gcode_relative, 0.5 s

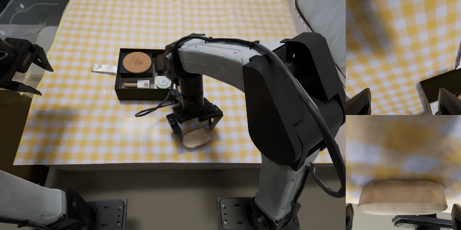R 220 -72 43, -46 -14 -88, 34 -94 -3, 97. L 317 326 175, 8 -16 -98, 96 -26 12, 66. Camera 48 0 551, 41 -1 -91, -2 -100 0

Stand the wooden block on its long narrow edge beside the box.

T1 G91 G1 X-5.7 Y-2.1 Z-12.2 A-0.3 B0.2 C-0.1 S98.2
T2 G91 G1 X0.0 Y0.0 Z0.0 A0.0 B0.0 C0.0 S65.9
